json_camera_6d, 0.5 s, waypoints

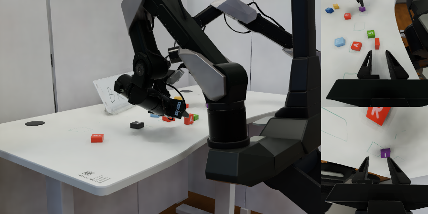R 166 -43 1389, 23 96 16, 14 -20 97, 54. L 56 21 1118, 56 28 78, 78 13 -61, 41. Camera 283, 0 -98 -20
{"right": {"position": [0.166, -0.043, 1.389], "rotation": [-0.962, 0.203, 0.182, 0.142, -0.195, 0.970], "gripper": 0.054}, "left": {"position": [0.056, 0.021, 1.118], "rotation": [0.268, -0.953, 0.144, 0.782, 0.128, -0.610], "gripper": 0.041}}

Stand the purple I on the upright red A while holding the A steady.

{"right": {"position": [0.168, -0.041, 1.396], "rotation": [-0.962, 0.230, 0.146, 0.102, -0.196, 0.975], "gripper": 0.054}, "left": {"position": [0.056, 0.021, 1.118], "rotation": [0.269, -0.952, 0.144, 0.782, 0.128, -0.610], "gripper": 0.040}}
